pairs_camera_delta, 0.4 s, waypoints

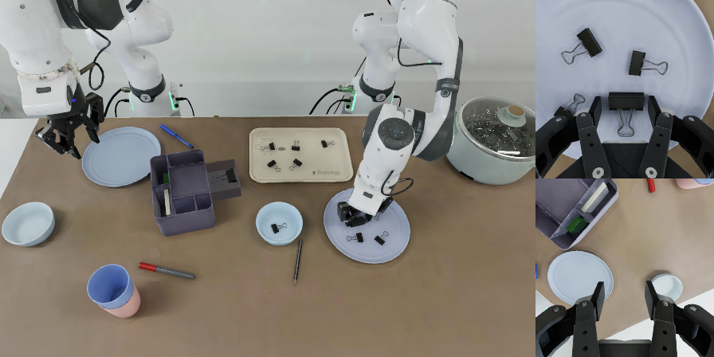R -379 -68 769, -8 58 81, -51 67 -54, 48. L 241 110 995, -2 58 81, -97 20 -16, 59. Camera 886, 2 -58 -81

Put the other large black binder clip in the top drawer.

R: grip=+1 | L: position x=+1 y=+1 z=+0 rotation rx=+0.1 ry=+0.0 rz=+0.0 grip=-4
